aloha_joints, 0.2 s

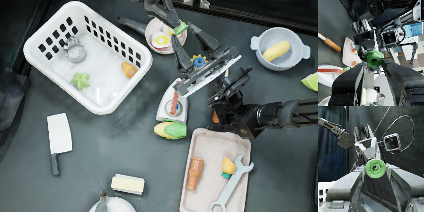R joints -16 33 34 21 -98 -11, 202 3 216, 54 68 50, 77 -63 3, 32. L joints 51 20 10 -83 73 46, 217 23 222, -46 -86 -24, -40 -5 92, 23. Camera -117 -24 719, 30 7 -95, 24 -97 0
[0.895, 0.348, 0.177, -1.449, 1.266, 0.801, 0.38, -0.272, 0.567, 0.586, 0.362, -1.716, -0.195, 0.52]

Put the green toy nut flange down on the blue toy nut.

[0.895, 0.348, 0.177, -1.449, 1.266, 0.801, 0.14, -0.272, 0.564, 0.587, 0.366, -1.709, -0.191, 0.81]
